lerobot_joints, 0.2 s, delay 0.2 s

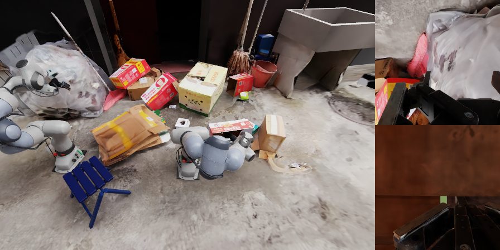R joints 10 -57 -110 -151 16 125 -35, 229 -747 149, 87 46 -18, 19 3 98, 0. L joints 5 -63 7 -158 1 126 8, 351 536 410, 51 -1 -86, -2 100 -2, 88. Camera -719 -481 1163, 70 2 -71, 5 -100 2
{"right_j1.pos": 9.8, "right_j2.pos": -57.1, "right_j3.pos": -109.9, "right_j4.pos": -150.7, "right_j5.pos": 16.1, "right_j6.pos": 125.0, "right_j7.pos": -35.2, "right_grip.pos": 0, "left_j1.pos": 4.9, "left_j2.pos": -63.0, "left_j3.pos": 7.0, "left_j4.pos": -158.4, "left_j5.pos": 1.0, "left_j6.pos": 126.2, "left_j7.pos": 8.1, "left_grip.pos": 100}

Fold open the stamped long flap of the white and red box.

{"right_j1.pos": 10.4, "right_j2.pos": -59.7, "right_j3.pos": -109.4, "right_j4.pos": -151.0, "right_j5.pos": 17.0, "right_j6.pos": 127.1, "right_j7.pos": -36.2, "right_grip.pos": 0, "left_j1.pos": 4.9, "left_j2.pos": -63.0, "left_j3.pos": 7.0, "left_j4.pos": -158.4, "left_j5.pos": 1.0, "left_j6.pos": 126.2, "left_j7.pos": 8.1, "left_grip.pos": 100}
